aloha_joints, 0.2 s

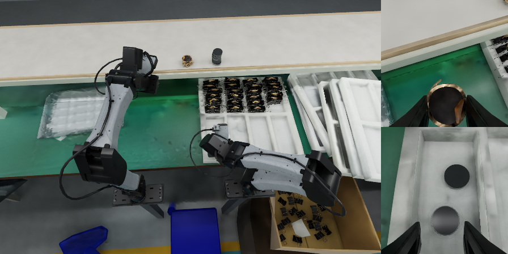R joints 56 55 22 -30 33 48, 190 -113 71, 66 1 -75, 0 -100 -2, 46. L joints -10 83 84 -53 6 5, 372 145 271, 60 -22 -77, -31 -95 3, 41. Camera -190 24 918, 48 -3 -88, -6 -100 0
[-0.177, 1.443, 1.467, -0.917, 0.112, 0.091, 0.42, 0.976, 0.960, 0.387, -0.529, 0.573, 0.842, 0.46]

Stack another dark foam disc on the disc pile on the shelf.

[-0.328, 1.652, 1.824, -0.989, 0.046, 0.041, 0.36, 0.984, 0.970, 0.377, -0.535, 0.611, 0.853, 0.47]
